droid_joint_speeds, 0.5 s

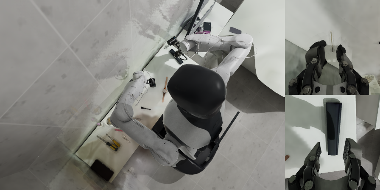R joints -10 3 -5 -117 5 37 54, 311 -426 57, 18 -4 -98, -23 -97 0, 52. L joints -14 -88 33 -81 31 -45 -38, 373 -10 39, -1 0 -100, -74 67 0, 22. Camera 144 247 1383, 13 -17 -98, -78 -62 0

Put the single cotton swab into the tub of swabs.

[0.00, 0.00, 0.00, 0.00, 0.00, 0.00, 0.00, 0.56, 0.01, -0.05, 0.02, 0.01, -0.05, 0.07, -0.05, 0.82]
